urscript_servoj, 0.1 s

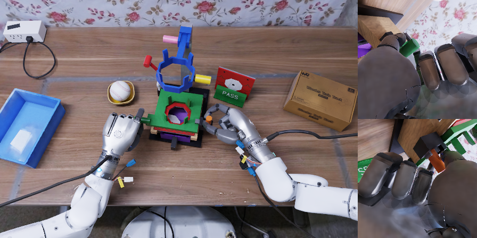R joints -4 -66 -106 -107 28 15 -47, 524 -90 123, 29 85 -44, -93 35 7, 11, tips -42 -151 231, -41 -170 231, -19 -143 134, -1 -140 129, 18 -149 122. L joints 26 54 87 -103 42 46 47, 554 105 97, 75 -16 -64, 64 -1 76, 10, tips -54 155 222, -53 173 223, -29 149 127, -8 150 123, 8 157 114. Camera 149 -4 863, 46 -1 -89, -4 -100 -1
servoj([-0.0616, -1.1553, -1.8468, -1.8669, 0.4838, 0.2654, -0.8172]) # right
rq_move(227) # right
set_thumb([-0.042, -0.151, 0.231]) # right
set_index([-0.041, -0.170, 0.231]) # right
set_middle([-0.019, -0.143, 0.134]) # right
set_ring([-0.001, -0.140, 0.129]) # right
set_little([0.018, -0.149, 0.122]) # right
servoj([0.4519, 0.9393, 1.5123, -1.7990, 0.7260, 0.8028, 0.8142]) # left
rq_move(229) # left
set_thumb([-0.054, 0.155, 0.222]) # left
set_index([-0.053, 0.173, 0.223]) # left
set_middle([-0.029, 0.149, 0.127]) # left
set_ring([-0.008, 0.150, 0.123]) # left
set_little([0.008, 0.157, 0.114]) # left

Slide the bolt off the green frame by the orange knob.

servoj([-0.0604, -1.1621, -1.8476, -1.8649, 0.4805, 0.2731, -0.8148]) # right
rq_move(230) # right
